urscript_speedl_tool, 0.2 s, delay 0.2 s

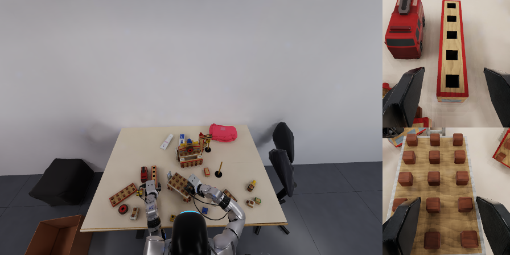R -17 906 394, -69 55 47, 57 1 82, 54. L -235 947 410, -15 49 86, 98 -2 18, 59. Camera 1004, 0 72 70, 100 -1 0

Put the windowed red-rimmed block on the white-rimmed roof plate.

speedl(in_tool([0.002, -0.001, -0.001, -0.03, -0.01, 0.01]), a=5) # right
rq_move(84) # right
speedl(in_tool([0.001, 0.004, 0.075, 0.00, -0.02, 0.01]), a=5) # left
rq_move(72) # left
